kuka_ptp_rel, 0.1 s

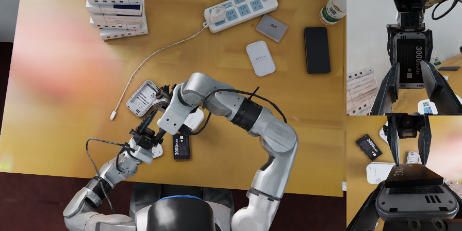R joints -97 -42 73 10 18 -3 72, 296 17 190, 0 38 -92, 53 79 32, 62. L joints -14 42 -44 1 1 -49 24, 266 39 186, 65 -57 50, -47 -82 -33, 31. Camera 131 14 1115, 14 0 -99, -4 -100 0

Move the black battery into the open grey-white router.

R: PTP_REL {A1 -0.02, A2 0.05, A3 0.00, A4 0.03, A5 0.01, A6 0.00, A7 0.03}
R: GRIP(45.0)
L: PTP_REL {A1 0.49, A2 0.35, A3 0.16, A4 -0.62, A5 0.28, A6 0.12, A7 0.22}
L: GRIP(59.6)
